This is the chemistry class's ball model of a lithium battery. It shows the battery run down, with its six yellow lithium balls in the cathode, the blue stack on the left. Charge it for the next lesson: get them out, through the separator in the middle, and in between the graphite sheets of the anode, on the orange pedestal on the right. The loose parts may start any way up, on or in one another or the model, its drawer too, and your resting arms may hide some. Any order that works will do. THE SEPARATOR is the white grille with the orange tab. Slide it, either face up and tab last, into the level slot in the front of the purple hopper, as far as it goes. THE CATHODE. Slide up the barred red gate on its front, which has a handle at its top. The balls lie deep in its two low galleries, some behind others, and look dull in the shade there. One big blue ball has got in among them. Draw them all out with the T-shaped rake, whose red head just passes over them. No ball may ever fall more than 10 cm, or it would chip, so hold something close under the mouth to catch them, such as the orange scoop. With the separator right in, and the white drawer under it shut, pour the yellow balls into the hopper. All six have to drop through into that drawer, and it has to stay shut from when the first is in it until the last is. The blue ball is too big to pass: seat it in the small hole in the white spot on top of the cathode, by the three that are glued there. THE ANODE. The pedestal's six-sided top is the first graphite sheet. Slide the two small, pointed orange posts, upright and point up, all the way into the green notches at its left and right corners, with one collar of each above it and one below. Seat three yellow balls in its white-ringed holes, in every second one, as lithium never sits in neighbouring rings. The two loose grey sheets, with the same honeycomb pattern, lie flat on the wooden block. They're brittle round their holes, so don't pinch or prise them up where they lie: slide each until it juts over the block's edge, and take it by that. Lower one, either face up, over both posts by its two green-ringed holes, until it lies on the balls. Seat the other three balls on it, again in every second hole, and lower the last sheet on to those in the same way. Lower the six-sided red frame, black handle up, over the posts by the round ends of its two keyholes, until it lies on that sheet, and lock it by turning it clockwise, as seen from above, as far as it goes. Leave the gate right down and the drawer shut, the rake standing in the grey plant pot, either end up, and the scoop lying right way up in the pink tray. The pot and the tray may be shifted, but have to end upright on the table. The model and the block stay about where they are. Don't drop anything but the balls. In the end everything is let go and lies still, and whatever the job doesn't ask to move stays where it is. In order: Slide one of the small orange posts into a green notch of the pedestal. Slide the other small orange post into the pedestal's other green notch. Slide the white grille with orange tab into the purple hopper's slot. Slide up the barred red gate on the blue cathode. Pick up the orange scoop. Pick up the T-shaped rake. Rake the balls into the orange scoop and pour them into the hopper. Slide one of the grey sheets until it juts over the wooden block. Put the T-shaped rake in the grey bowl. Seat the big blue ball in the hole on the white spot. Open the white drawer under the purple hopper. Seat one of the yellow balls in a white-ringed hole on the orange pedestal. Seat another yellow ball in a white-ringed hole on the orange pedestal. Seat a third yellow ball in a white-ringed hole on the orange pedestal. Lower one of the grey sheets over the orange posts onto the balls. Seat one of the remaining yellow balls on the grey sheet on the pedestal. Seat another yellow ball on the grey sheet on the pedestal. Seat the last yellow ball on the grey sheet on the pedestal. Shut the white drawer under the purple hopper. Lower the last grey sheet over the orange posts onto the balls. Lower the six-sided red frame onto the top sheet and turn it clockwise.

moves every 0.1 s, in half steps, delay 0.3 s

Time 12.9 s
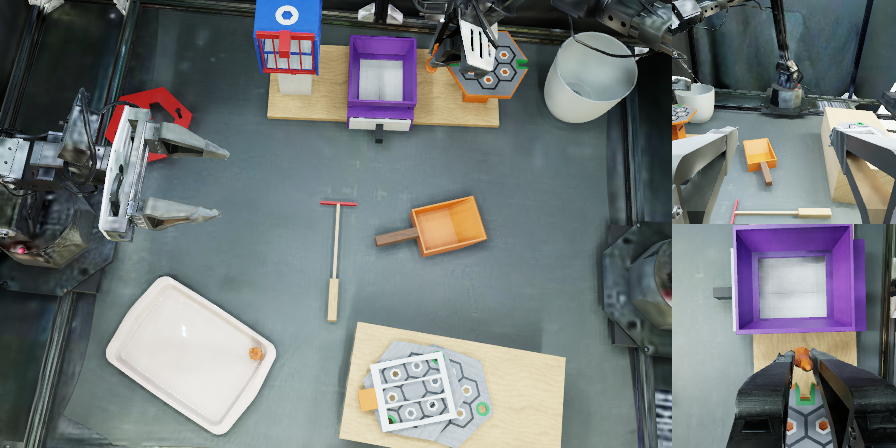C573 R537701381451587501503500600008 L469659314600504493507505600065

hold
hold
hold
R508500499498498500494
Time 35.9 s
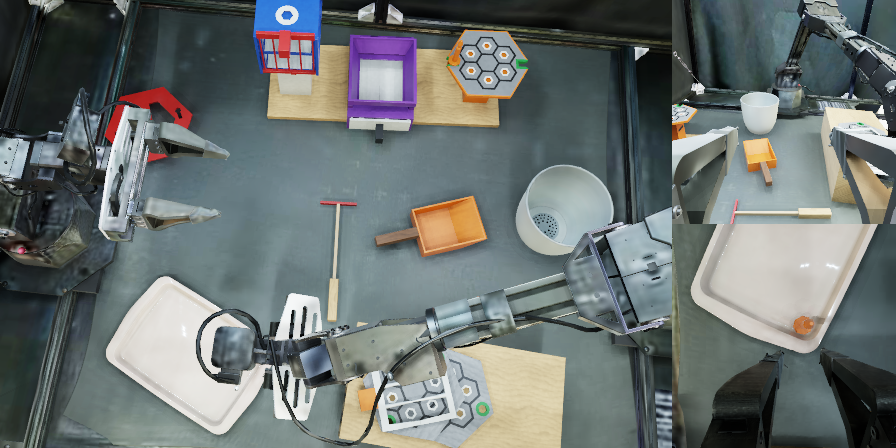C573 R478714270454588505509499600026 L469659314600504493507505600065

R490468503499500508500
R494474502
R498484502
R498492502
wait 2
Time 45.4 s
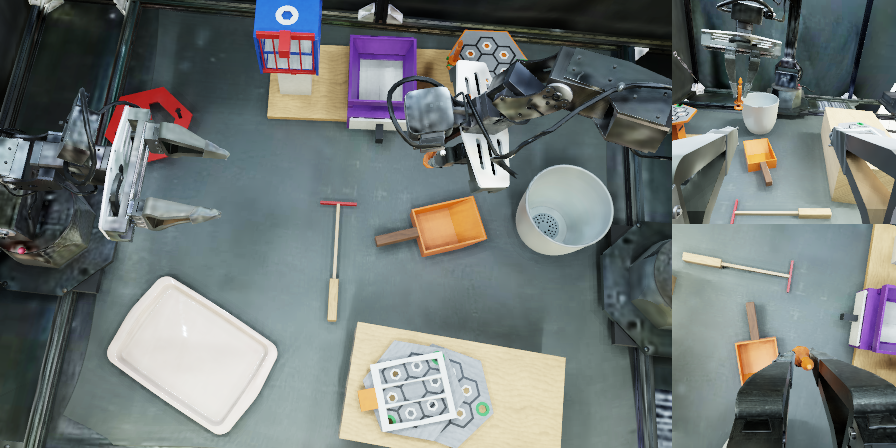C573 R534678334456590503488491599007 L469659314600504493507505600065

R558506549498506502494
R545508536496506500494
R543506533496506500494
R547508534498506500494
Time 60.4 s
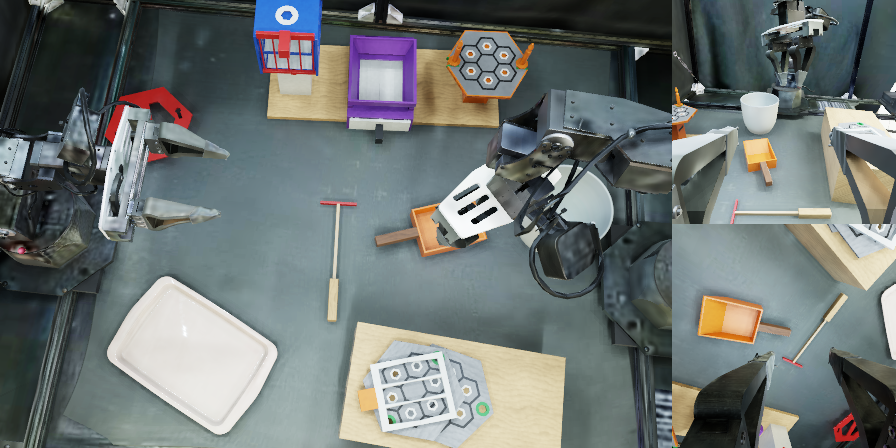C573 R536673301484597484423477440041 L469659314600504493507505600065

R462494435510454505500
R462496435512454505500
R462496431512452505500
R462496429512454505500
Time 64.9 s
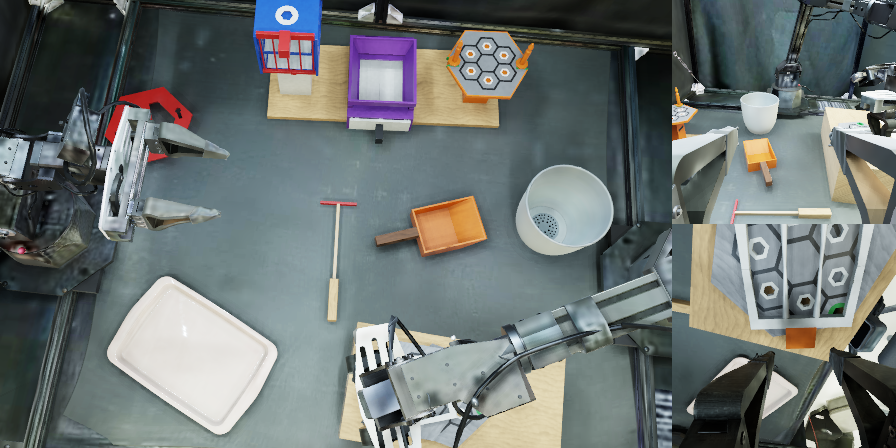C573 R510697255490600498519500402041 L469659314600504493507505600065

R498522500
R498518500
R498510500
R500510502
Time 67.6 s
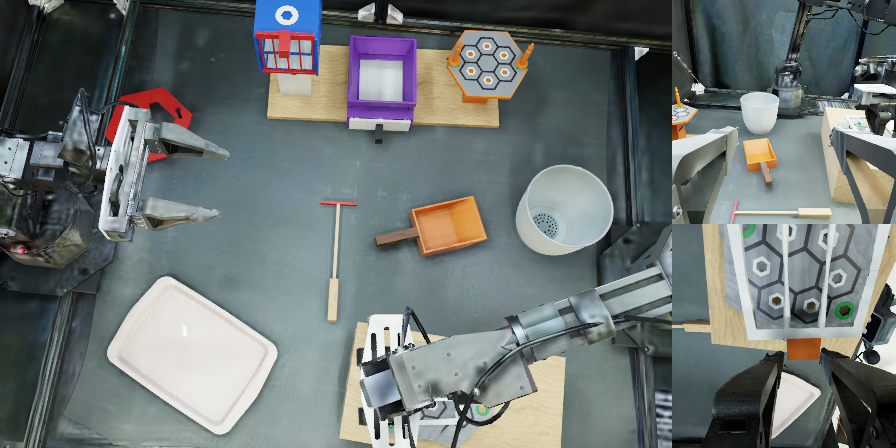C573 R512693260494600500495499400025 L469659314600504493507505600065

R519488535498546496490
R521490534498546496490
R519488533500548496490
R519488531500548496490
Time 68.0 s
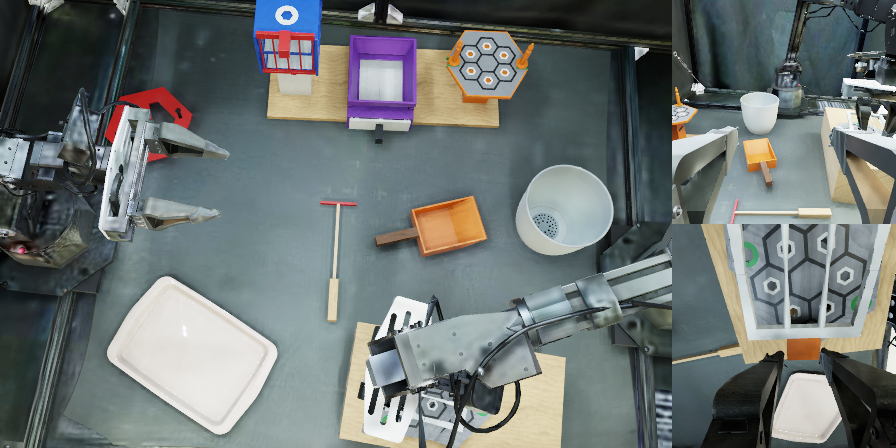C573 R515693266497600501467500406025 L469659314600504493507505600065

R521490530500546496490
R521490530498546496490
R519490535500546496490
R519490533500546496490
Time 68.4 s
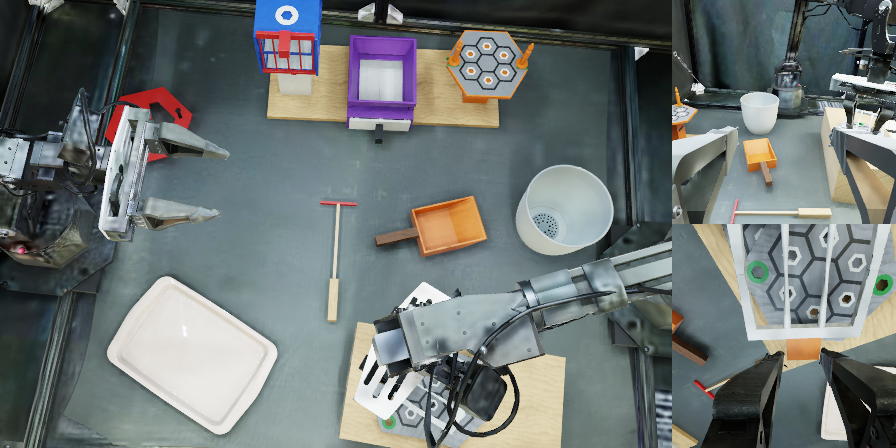C573 R518693270500600501444501417025 L469659314600504493507505600065

R521490530500548496490
R521490530500548498490
R521492530500546498490
R519492531500546496490
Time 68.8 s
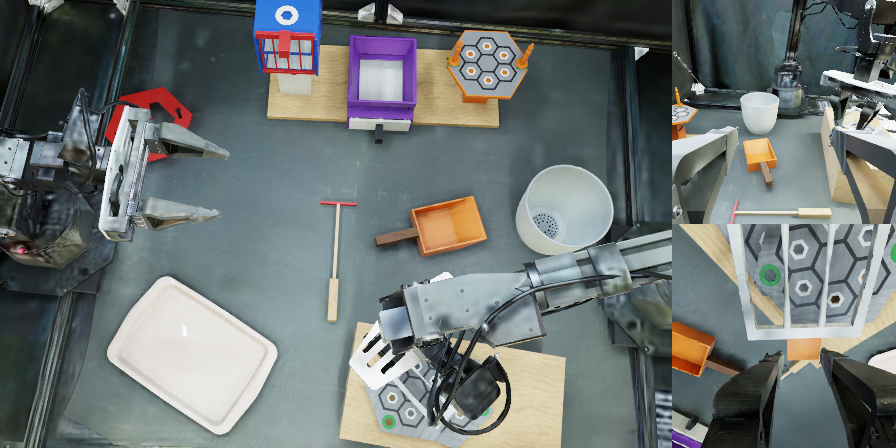C573 R521693276503600502423504436025 L469659314600504493507505600065

R517492531500546496490
R519494531500548496490
R516494529502548498490
R516492529502546498490
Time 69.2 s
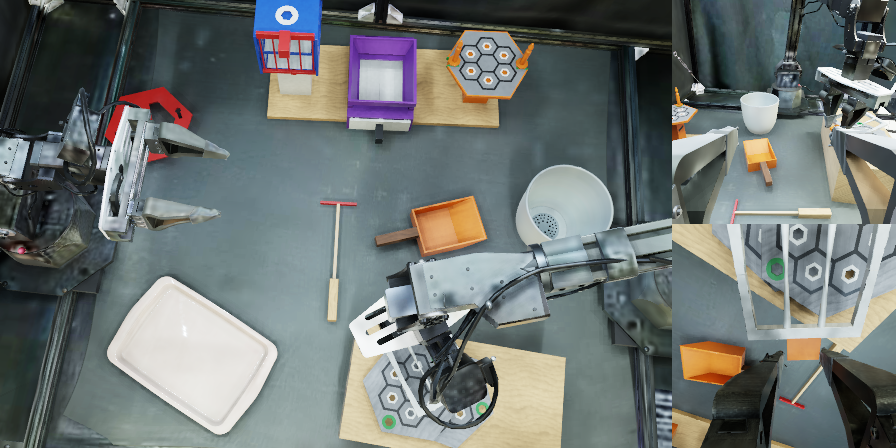C573 R524693281506600501409506460025 L469659314600504493507505600065

R514494527502546496490
R515496531502546496490
R510496529502546498490
R508498529502546498490
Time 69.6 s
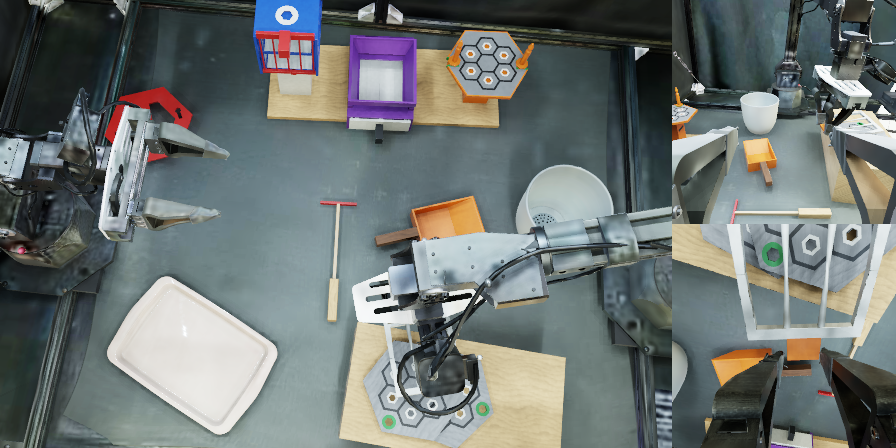C573 R526693287509600501401509488026 L469659314600504493507505600065

R504500528502548496490
R500502528502548496490
R494508527502546496490
R488510525502546496490
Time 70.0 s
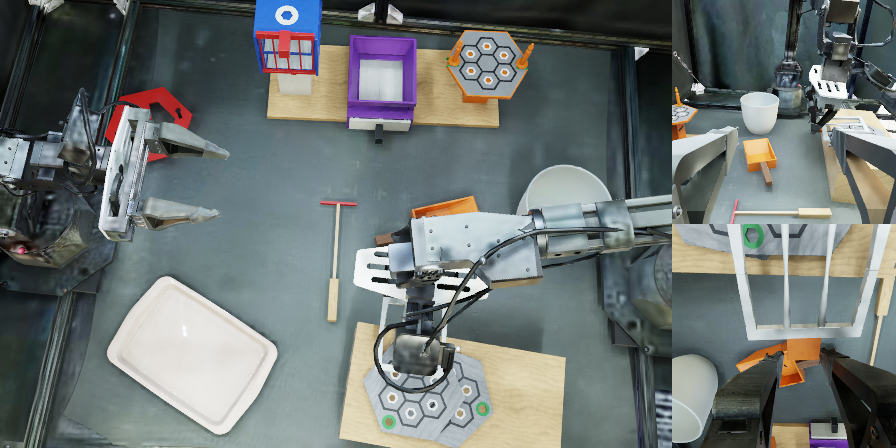C573 R528694292511599500402511516026 L469659314600504493507505600065

R480508522502546498490
R478510520502546498490
R471512516502546498490
R469514515504548498490
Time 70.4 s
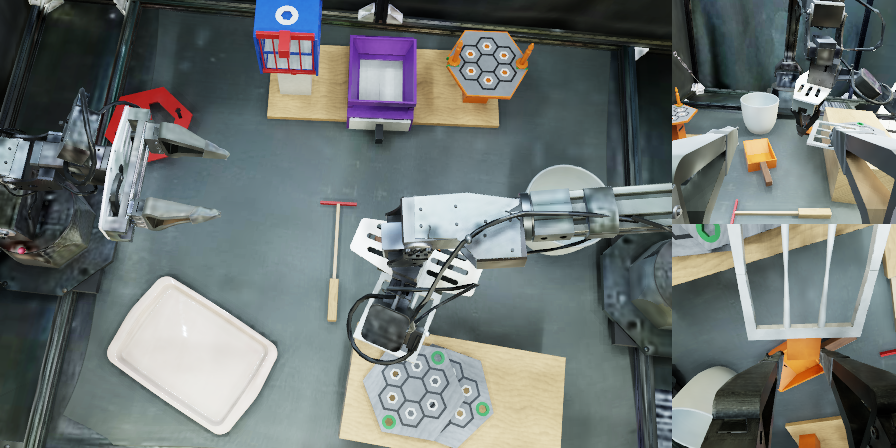C573 R528695297515599499411513544026 L469659314600504493507505600065

R465516513504546498490
R463512511504546500490
R461514511504546500490
R459512509504546500490
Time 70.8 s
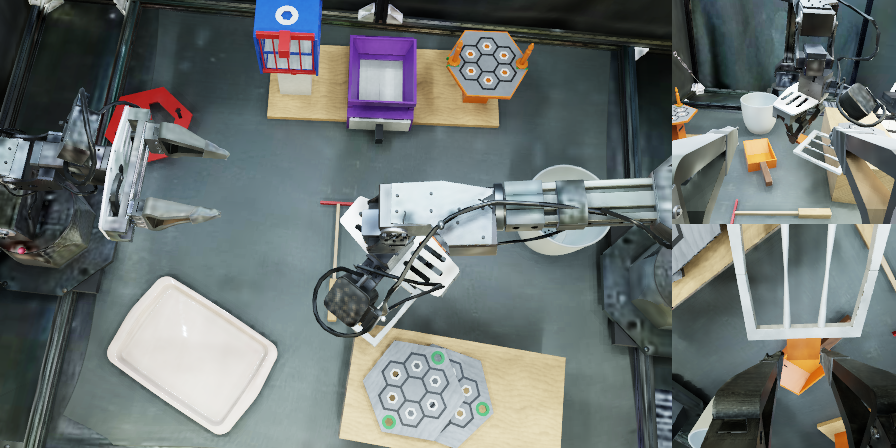C573 R524699301517599498427514567026 L469659314600504493507505600065

R461514509504546500490
R460512507504546502490
R458512507506548501490
R458512505506546501490
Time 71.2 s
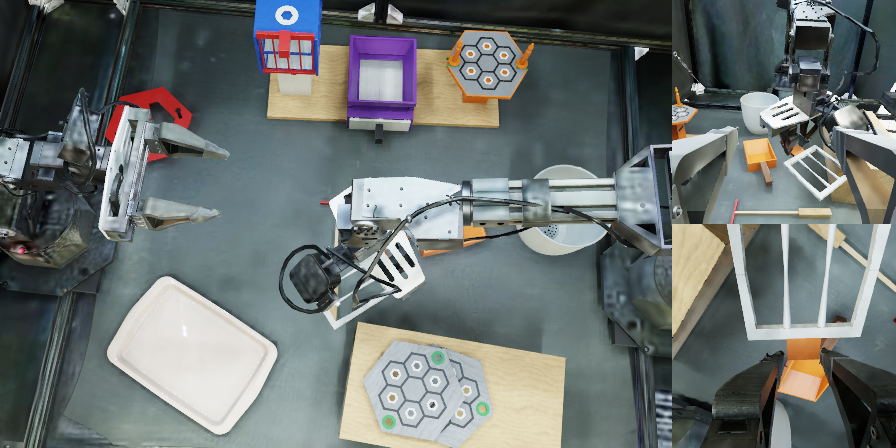C573 R518703303518598496453512587026 L469659314600504493507505600065

R458512505504546502490
R459510509504546504490
R459512509504546504490
R457510510504546504490
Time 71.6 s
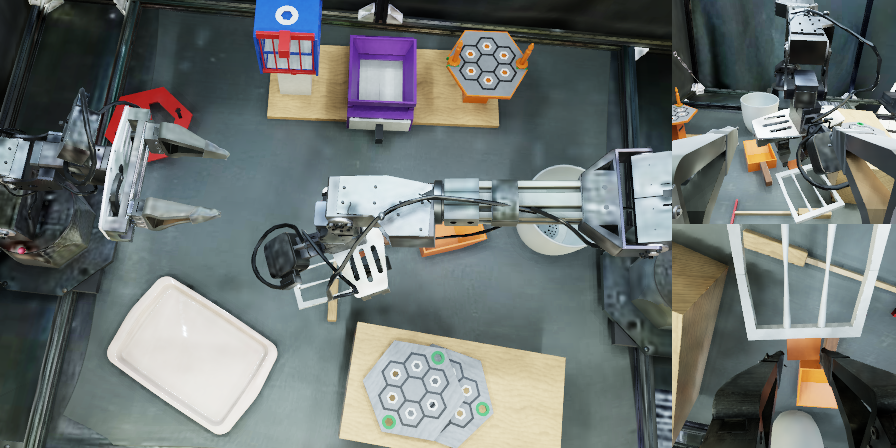C573 R513706304518598496476509597026 L469659314600504493507505600065

R456510508504546504490
R459510509506546503490
R457510510506546503490
R457508510504546504490
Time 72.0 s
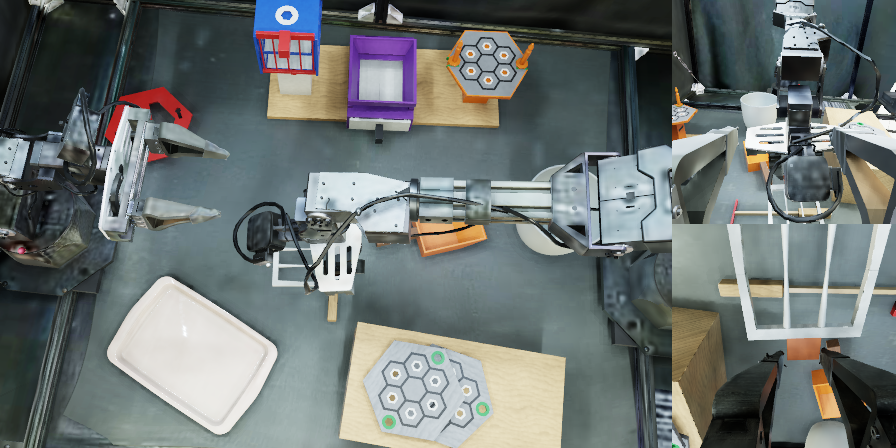C573 R507710305517598494504505600026 L469659314600504493507505600065

R457508512504546504490
R457508510504546506490
R457508510504546506490
R457506510505546508490
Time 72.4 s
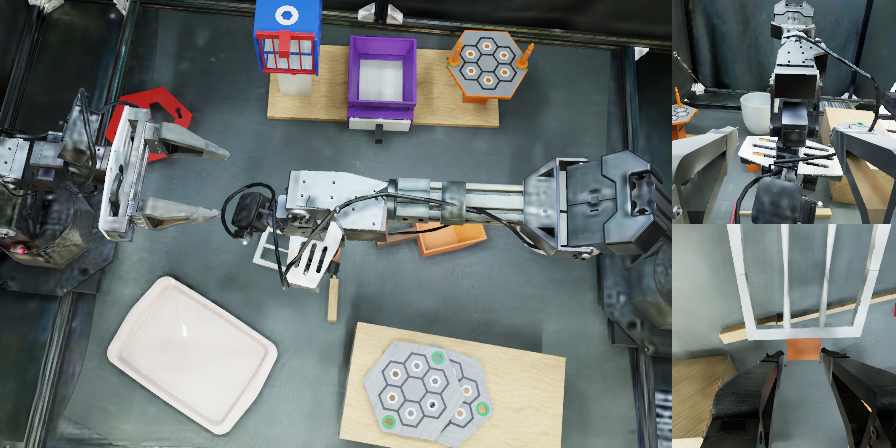C573 R501714306515599493532501595026 L469659314600504493507505600065

R456506508505546508490
R457506510505546508490
R457506510505546508490
R457504510503546508490
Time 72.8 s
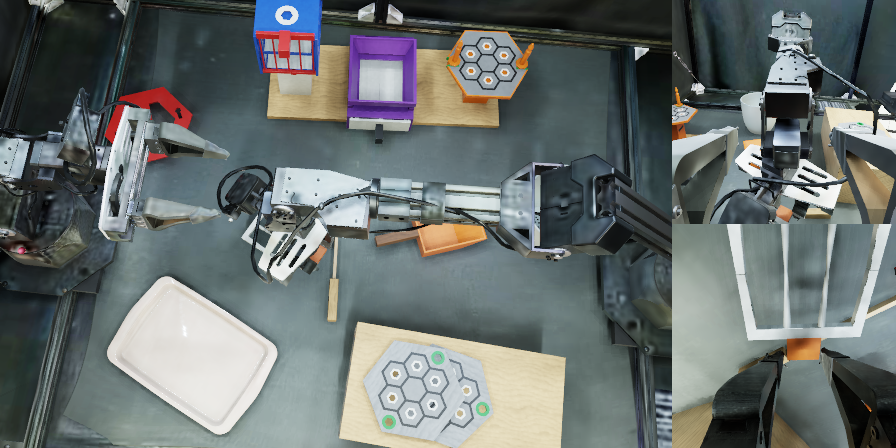C573 R495718308513599493557499582026 L469659314600504493507505600065

R461504511503546508490
R463506511503546508490
R473508510503532508490
R479506508503516508490
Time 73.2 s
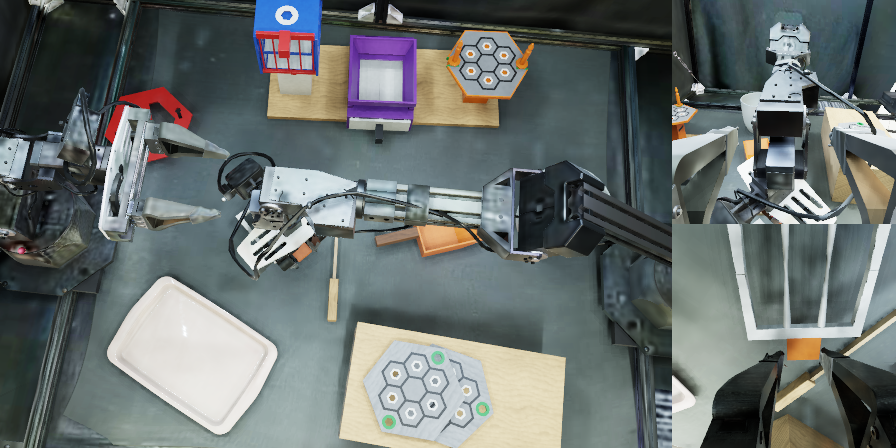C573 R489722309509599492580498560026 L469659314600504493507505600065

R482504503500506506490
R488506503
R486502503
R488496505500502506490
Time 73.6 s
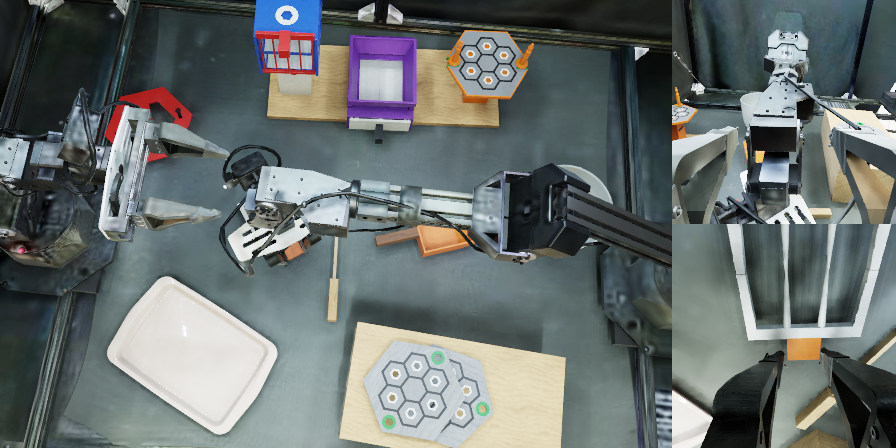C573 R486725310506599492587498549025 L469659314600504493507505600065

R490494505
R492494503
R494494502
R494492502
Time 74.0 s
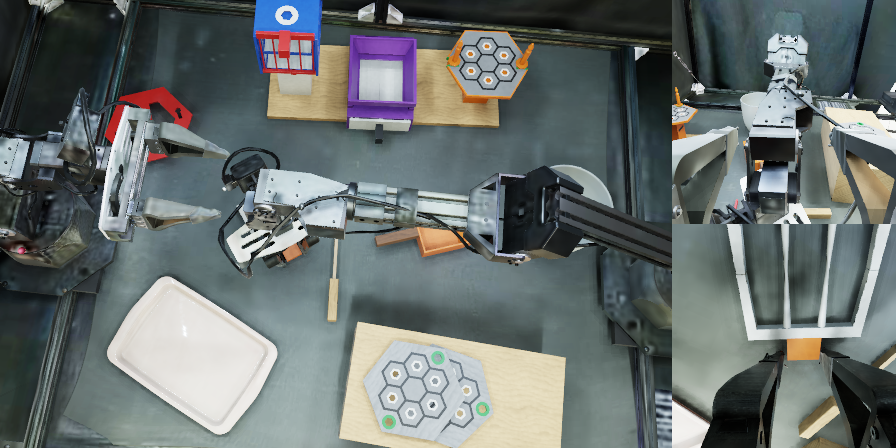C573 R485727310506600492587499549025 L469659314600504493507505600065

R494492502
R494492502
R498500502
R496504502
R498504502
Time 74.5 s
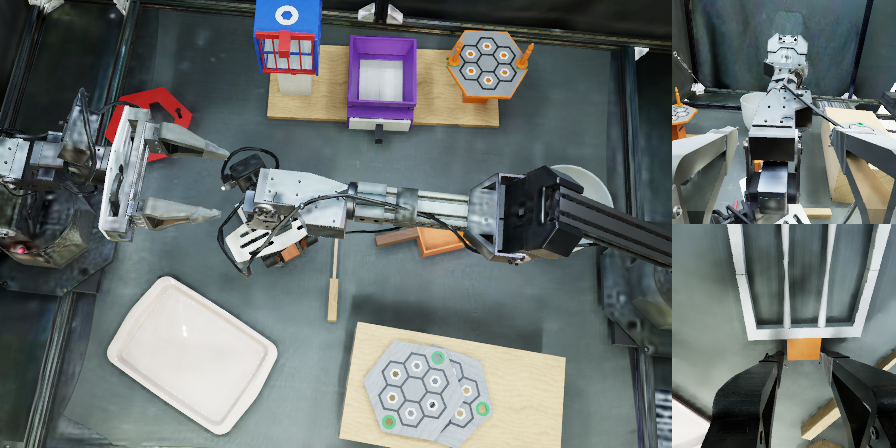C573 R485727310505600492587500549025 L469659314600504493507505600065

hold
R500502500500500500518
R500502500500500500518
R502502500500502500513
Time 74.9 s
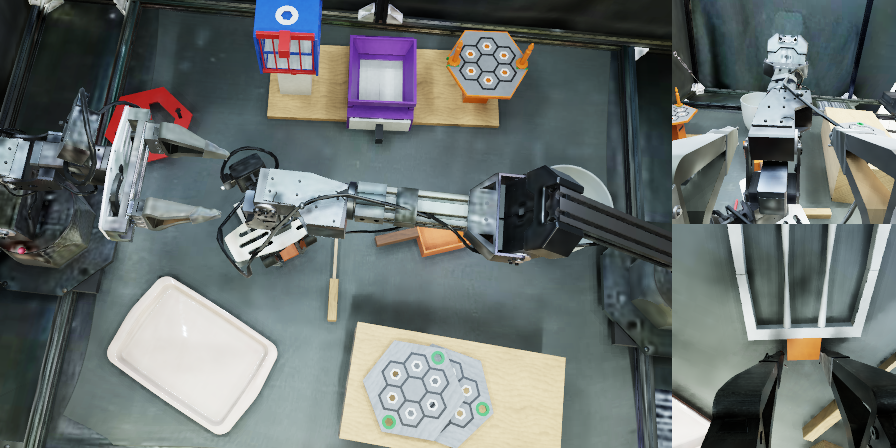C573 R484727310504600492588501548025 L469659314600504493507505600065

R504504500
R504504502
R504502500
R504502500
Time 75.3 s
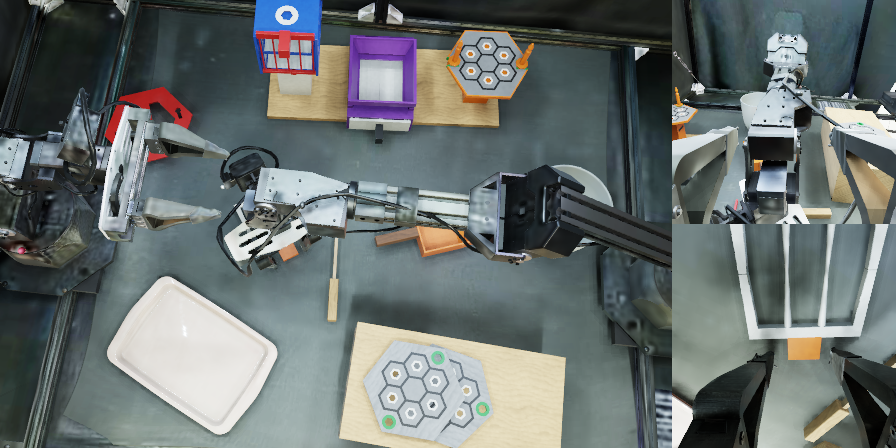C573 R484727310503600492588501548041 L469659314600504493507505600065

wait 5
R502488502502500500500 L496500524500492504500
R500472500504500502500 L494502547503484508500
R500470500514498505500 L490500573505472514500
R498468500523498512500 L489496587505468516500
R491466493521498516500 L492494573503472512500
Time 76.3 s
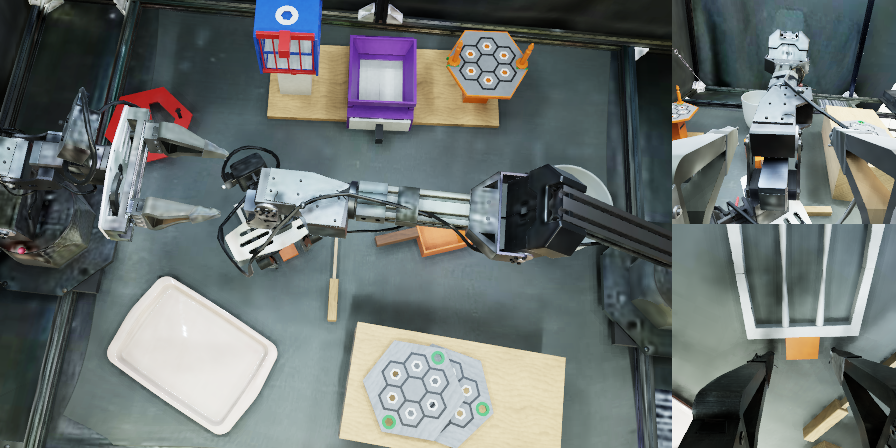C573 R484727310504600492588501547042 L469660315600506494505505600065

R489462489522498518505 L492494573503472514500
R489462491526496520505 L490494577503470518500
R487462493522496518500 L491494563503476516500
R489464493519496516500 L491496561501476512500
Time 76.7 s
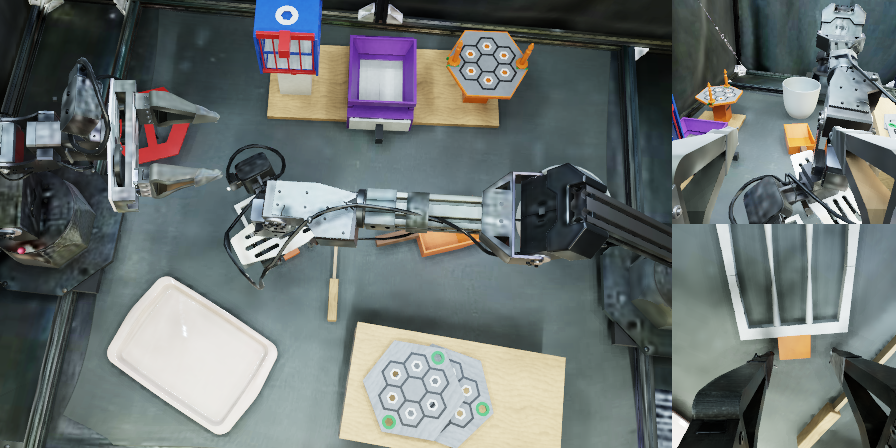C573 R486726311501600503588497547043 L467661327598514511488503599065

R489468491517498515500 L492496555501478508500
R490466495515498515500 L493496557501478508500
R488466495513496513500 L494494551500482506500
R489470491509496509500 L497494532500488504500
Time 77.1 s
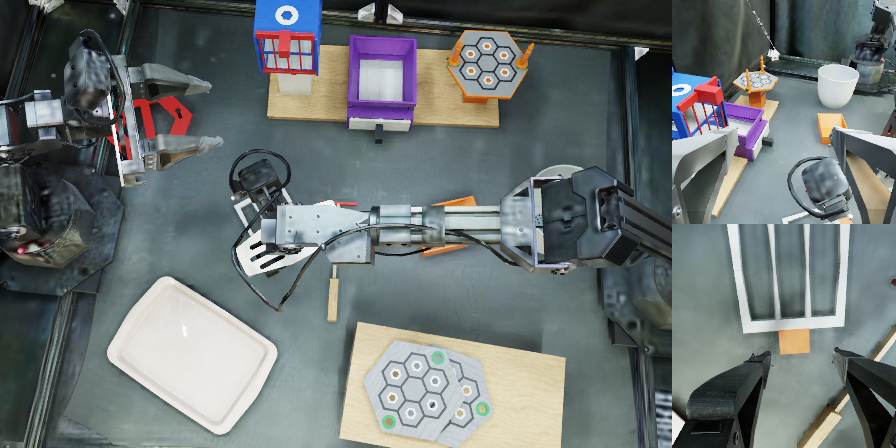C573 R486724311494599516588498547046 L465661338594523525474501597065

R489474491505498508500 L498494528500490502500
R490474495501498508500 L498492526502490500500
R491476493500498506500 L498494526502490500500
R489474493500498506500 L498492524502492500500
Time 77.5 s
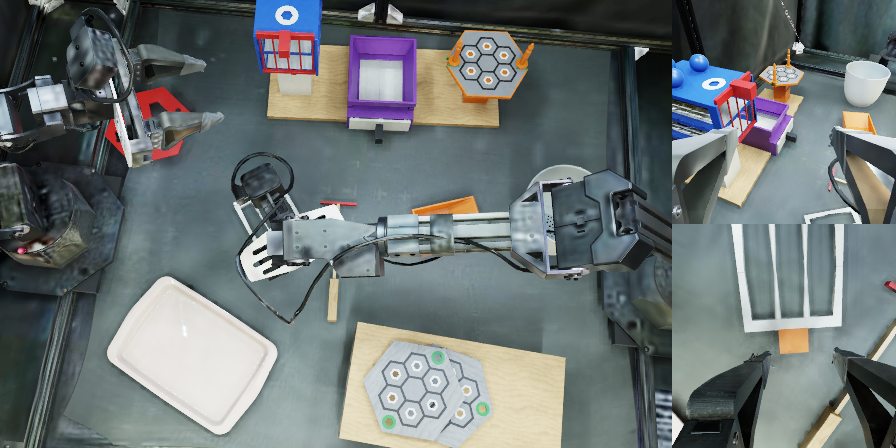C573 R486723311491597522588497548046 L464661345591526533465500594065

R493482493 L498492524500492500500
R494486495 L498490524500492500500
R494490499 L498492522500492500500
R494494500 L499492516
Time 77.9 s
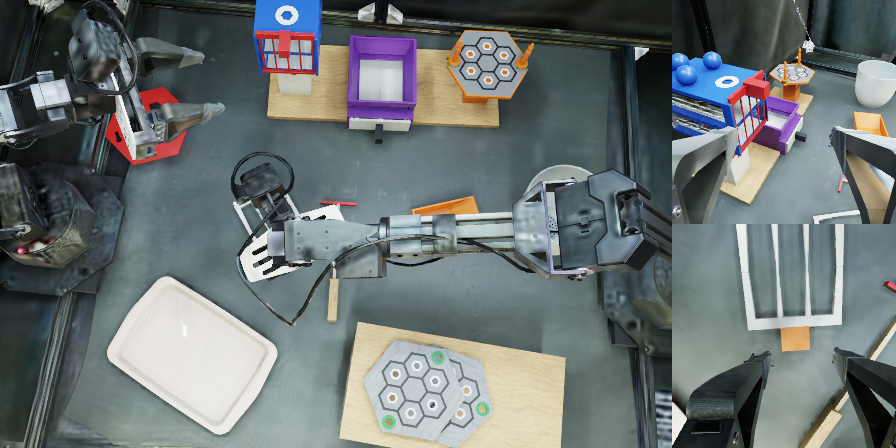C573 R485721311489597523588499548046 L464662348589527538461499592065

R498496500 L499492510
R496496500 L499492508
L499494508
L500494506
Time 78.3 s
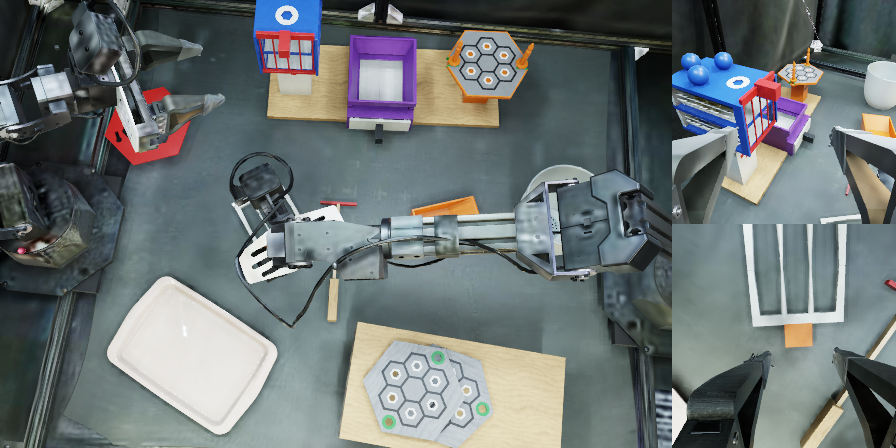C573 R485720310488597523587499548046 L463661350587528540459499591065

L500492506
L500494506
L500496502
hold
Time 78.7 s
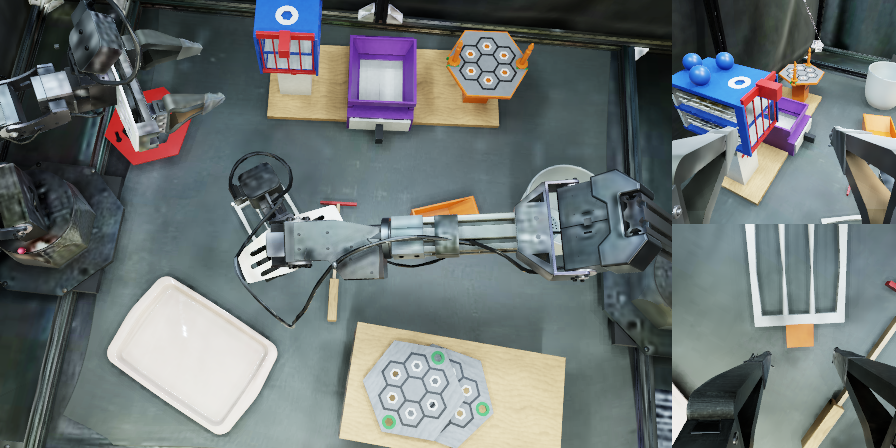C573 R485720310488597523587500548046 L463661351587527540458499591065

hold
hold
hold
R498510504
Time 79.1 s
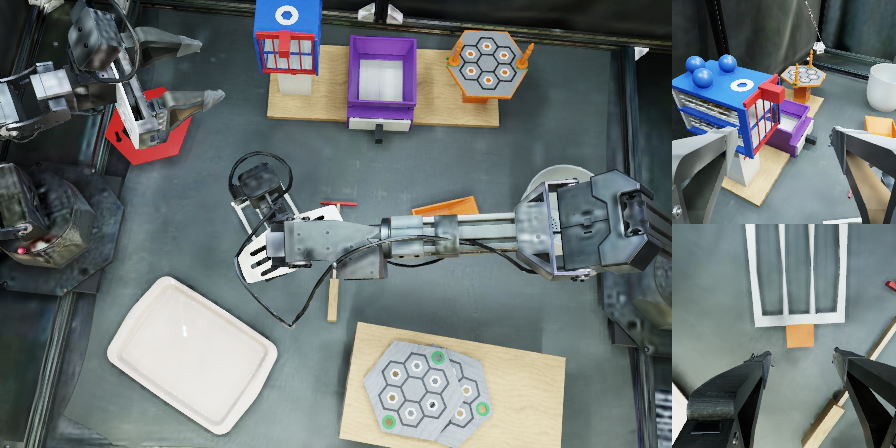C573 R485720310488597523587500548046 L463660351587527541458499591065

R499520508500496500500
R497526508
R501532508
R507534509
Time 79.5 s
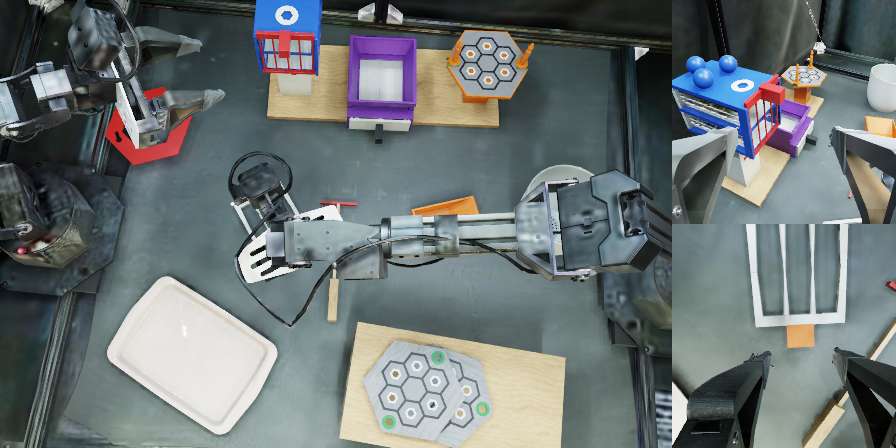C573 R484720310486596522587501549046 L463660351587527541458499591065

R509540509500498494500
R509546509500498494500
R511548509499500492500
R513542507499500492500
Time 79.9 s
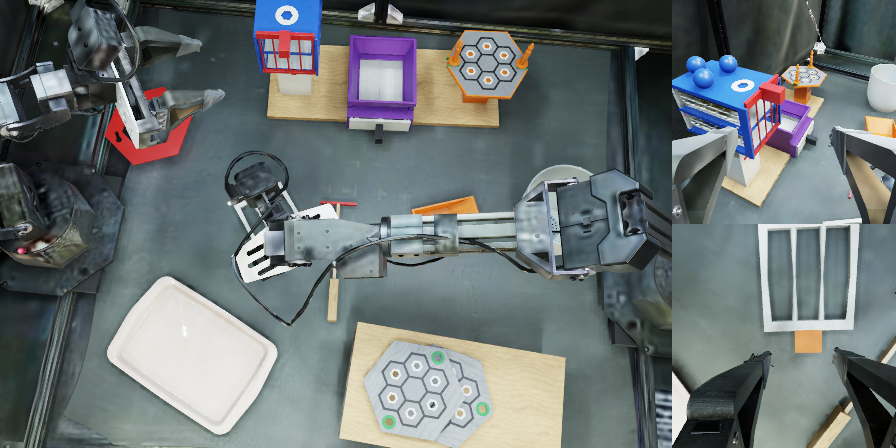C573 R482720311484596522586503550046 L463660351587527541458499591065

R512534505499500492500
R510528503500500494500
R512530503500500494500
R510526505500502494500
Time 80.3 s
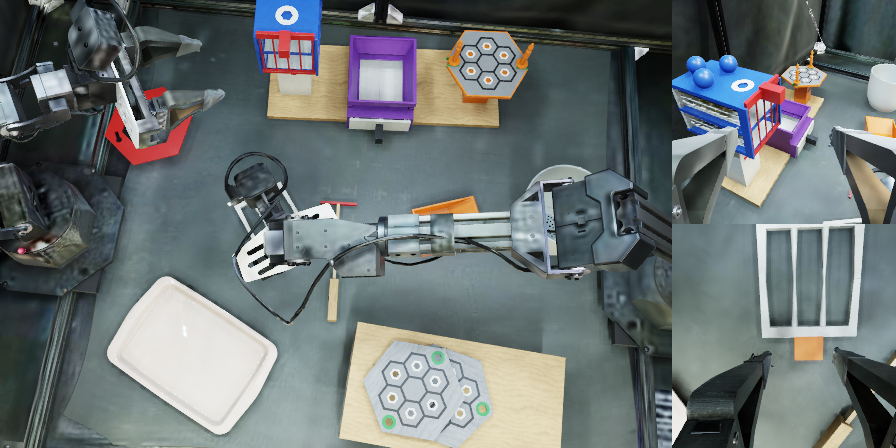C573 R482723311484596522586502551046 L463660351587527541458499591065

R512528503500502494500
R510520503500502494470
R508516501500500496470
R504508500500500498482
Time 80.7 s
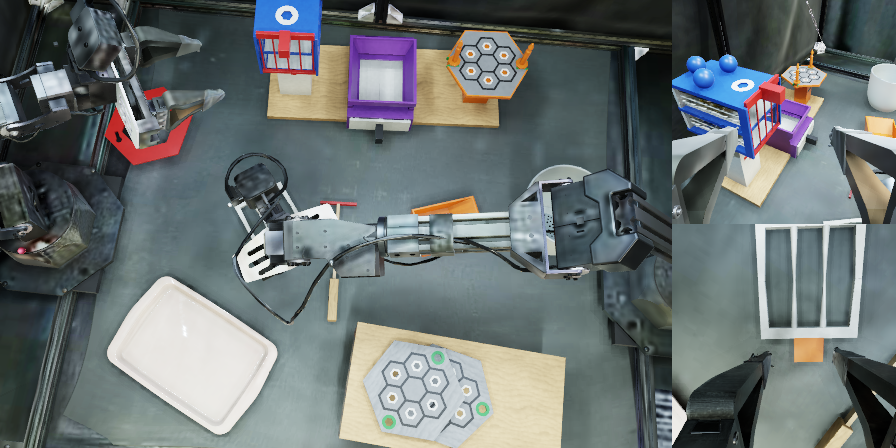C573 R482724312485596522586502551046 L463660351587527541458499591065

R502506500
hold
R504504500
R504502502
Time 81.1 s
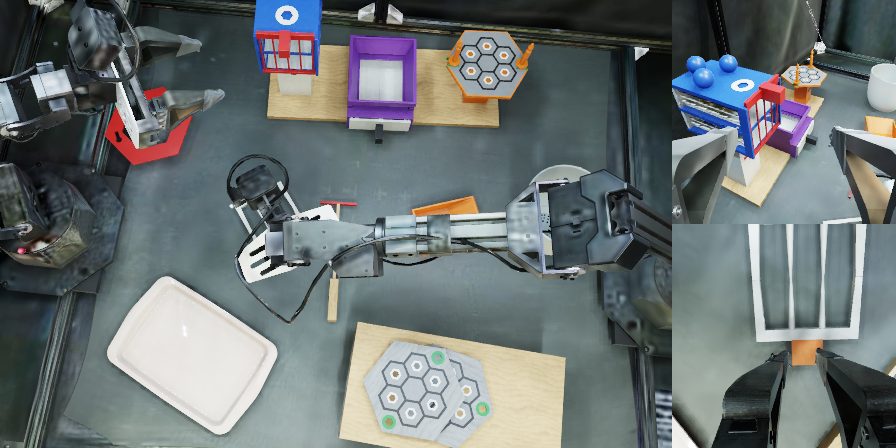C573 R483726312486597522586501551018 L463660351587527541458499591065

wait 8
R500502500500500500514
R500500500500500500514
R502500498500500498509
hold
hold
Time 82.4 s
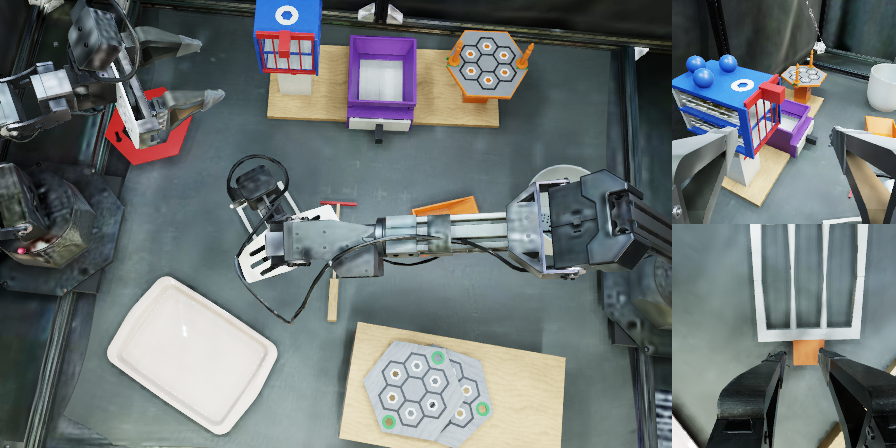C573 R483726312486596522586501551026 L463661351587527541458499591065

hold
R498502500500500500516
R498502500500500500516
R500502500500500500509
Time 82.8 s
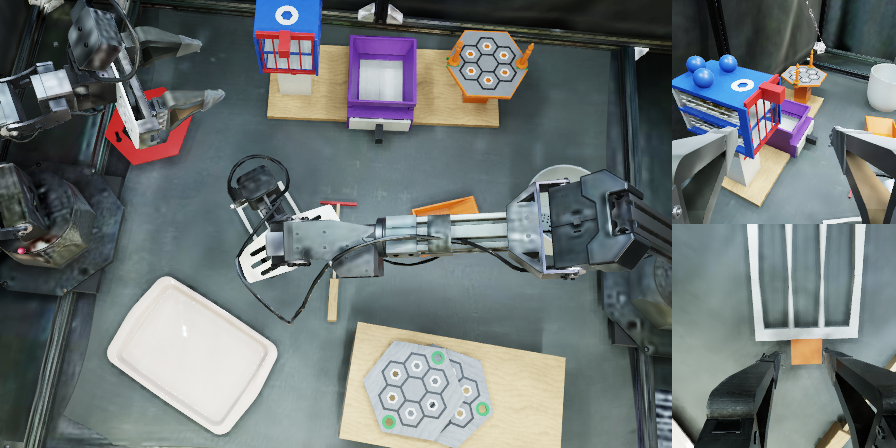C573 R483726312487597522586500551030 L463661351587527541458499591065

R494494499
R496496498
R494494499
R498480494
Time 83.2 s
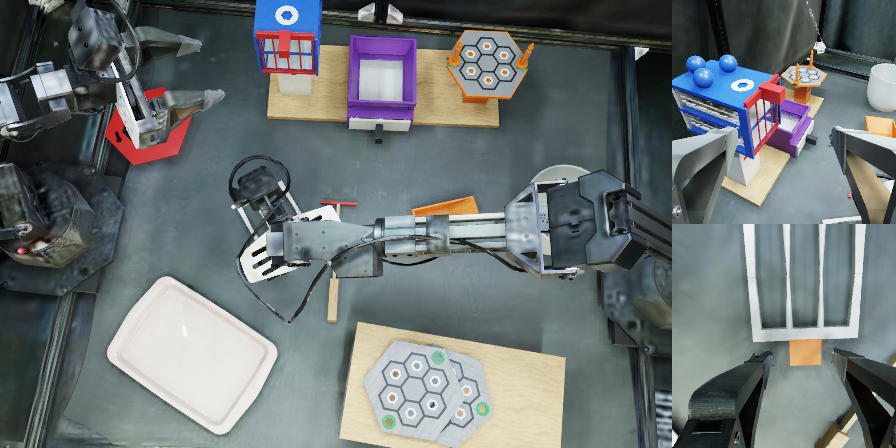C573 R484727312488597522586499551045 L463661351587527541458499591065

R501466492
R501456490
R499448490
R495452490
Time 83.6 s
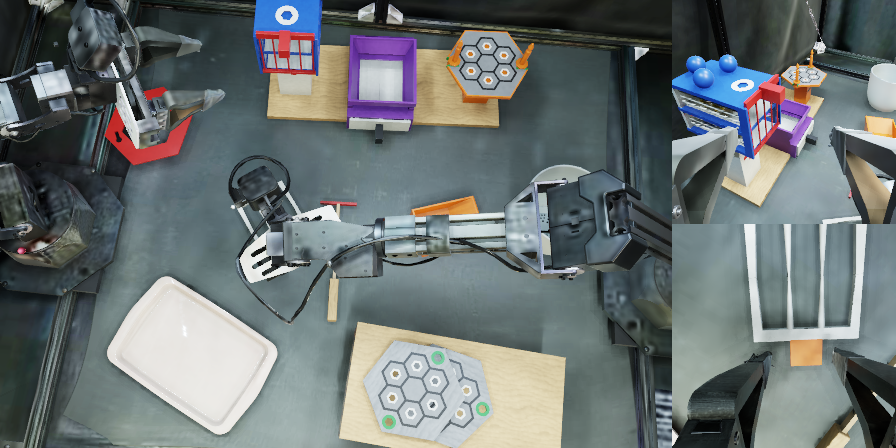C573 R484727312488597522586499551045 L463661351587527541458499591065

R491460489500498506500
R491466489500498506500
R489468491501498508500
R489470491499498508500
